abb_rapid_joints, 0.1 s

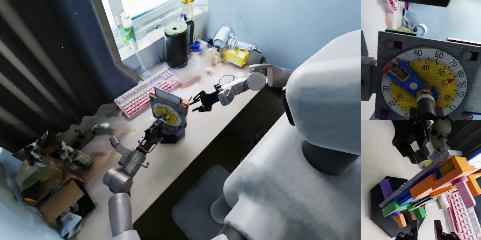R joints 7 74 -34 -126 12 5 19, 376 -99 165, 50 73 -47, 80 -17 58, 21. L joints -14 44 35 -89 -136 50 -5, 417 57 138, 30 -95 -2, 19 4 98, 24. Camera 91 256 798, 37 -36 -85, -69 -72 0
T_ROB_R: MoveAbsJ [6.8,73.8,-34.0,-126.2,12.4,4.7,19.1], vmax, fine, tool0;
T_ROB_R: g_MoveTo 20.9;
T_ROB_L: MoveAbsJ [-13.9,43.5,34.8,-88.7,-136.0,50.0,-5.1], vmax, fine, tool0;
T_ROB_L: g_MoveTo 23.9;

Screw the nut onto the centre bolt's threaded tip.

T_ROB_R: g_MoveTo 21.0;
T_ROB_L: MoveAbsJ [-13.9,43.9,35.2,-89.6,-134.2,49.1,-6.1], vmax, fine, tool0;
T_ROB_L: g_MoveTo 0.0;
